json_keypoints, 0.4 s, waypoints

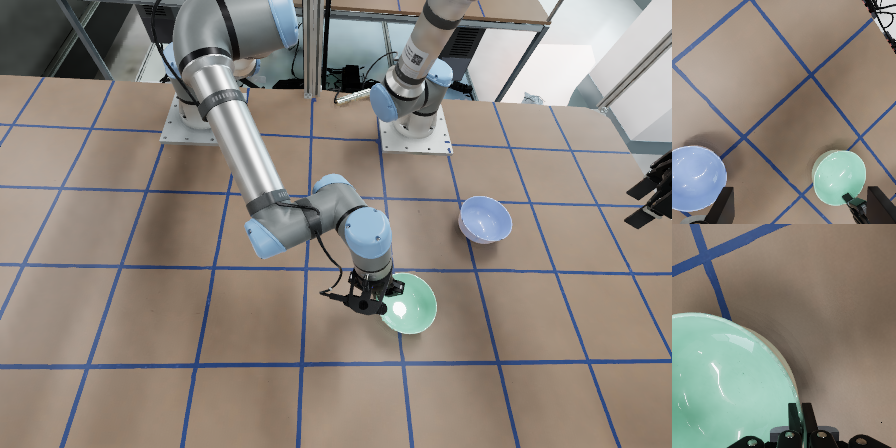R 642 173 66, 7 23 -97, -29 -93 -24, 4. L 607 520 424, 18 -16 -97, 73 -64 24, 87. Camera 861 7 820, -48 8 -87, 2 100 8
{"right": {"points": [633.2, 145.3, 182.5, 645.1, 184.2, 69.0, 638.1, 162.2, 63.2]}, "left": {"points": [585.1, 538.6, 540.6, 646.4, 485.4, 437.2, 567.7, 553.6, 411.2]}}

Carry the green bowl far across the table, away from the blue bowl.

{"right": {"points": [634.0, 146.9, 197.0, 645.6, 182.9, 82.7, 639.8, 164.4, 78.0]}, "left": {"points": [584.9, 539.3, 539.6, 646.4, 485.6, 436.6, 568.1, 553.9, 410.1]}}
